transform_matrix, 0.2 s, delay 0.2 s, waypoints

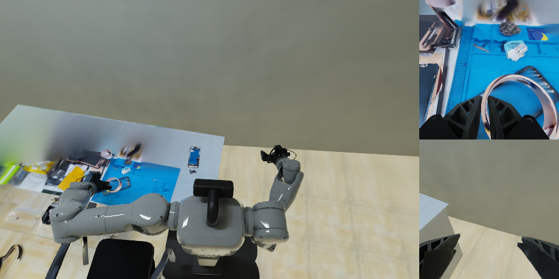R 465 -314 202, 80 19 -57, 26 -96 5, 79. L 271 620 47, 56 -5 -82, -10 -99 -1, 6. Camera -191 7 1265, 55 2 -83, 6 -100 2
right matrix: 0.536 0.260 0.803 0.465 0.184 -0.965 0.189 -0.314 0.824 0.047 -0.565 0.202; gripper: 0.079
left matrix: 0.819 -0.100 0.565 0.271 -0.086 -0.995 -0.052 0.620 0.567 -0.006 -0.824 0.047; gripper: 0.006

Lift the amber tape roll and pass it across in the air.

left matrix: 0.817 -0.103 0.568 0.272 -0.085 -0.995 -0.058 0.618 0.571 -0.001 -0.821 0.073; gripper: 0.000
